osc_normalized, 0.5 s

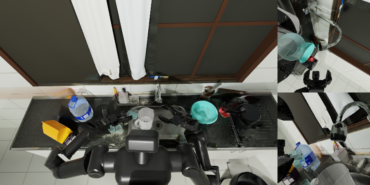R 359 -138 332, 51 84 -18, -52 14 -84, 80. L 365 89 265, 34 -93 -9, -80 -34 50, 54. Camera -113 4 1321, 54 1 -84, -1 -100 -2

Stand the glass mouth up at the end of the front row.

[-0.003, -0.003, 0.006, 0.001, 0.000, 0.002, -0.52, -0.021, 0.425, -0.143, 0.420, 0.061, -0.047, 0.75]
